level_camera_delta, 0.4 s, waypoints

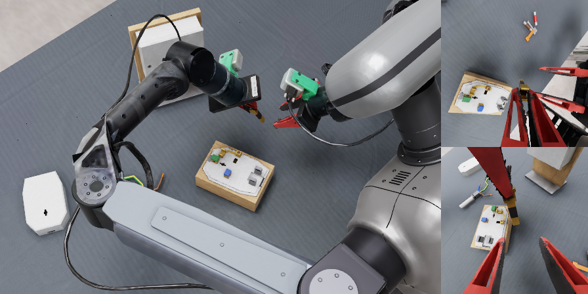R 126 967 615, -72 68 14, 31 13 94, 42. L 62 936 618, 50 84 19, 86 -51 -3, 10. Camera 1132, 0 87 49, 100 0 0

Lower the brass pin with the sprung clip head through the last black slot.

R530570580489528467501 L499501500500500500490
